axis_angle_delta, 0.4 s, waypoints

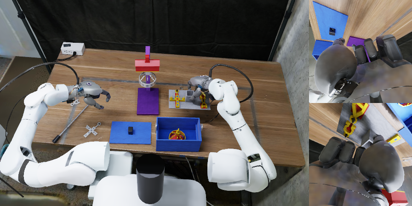R 518 -128 210, -4 35 -93, -100 -6 2, 37, tips 9 -137 240, 13 -188 243, 17 -136 140, 37 -141 133, 51 -143 120. L 435 299 190, -3 -32 -95, 94 -34 8, 31, tips -38 143 238, -36 183 239, -8 145 143, 13 145 141, 30 153 122. Camera -339 -14 1292, 59 5 -81, 9 -100 1

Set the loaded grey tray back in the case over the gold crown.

right position: -11.8 4.1 0.8; rotation: 0.17 0.47 0.87 2.7; gripper: 0.0; index: 0.0 0.0 0.0; middle: 0.0 0.0 0.0
left position: -6.3 6.1 -13.8; rotation: 0.78 -0.17 -0.60 21.8; gripper: 2.9; thumb: 0.0 0.0 0.0; index: 0.0 -0.1 0.0; ring: 0.0 0.0 0.0
